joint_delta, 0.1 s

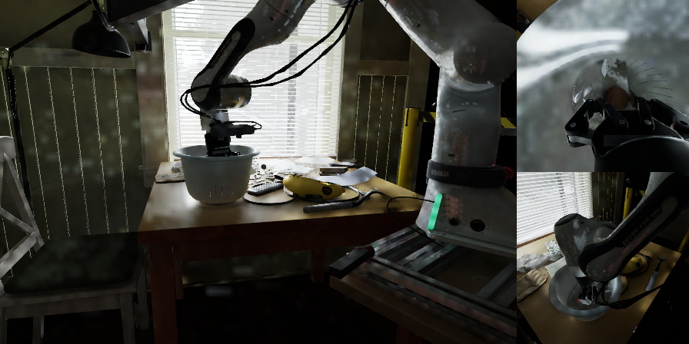R joints 27 41 -10 -99 11 130 12, 586 197 57, -18 -2 -98, 1 100 -3, 55. Camera -257 727 322, 76 -61 -22, -62 -78 1

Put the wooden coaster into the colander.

R490514508513511511485459
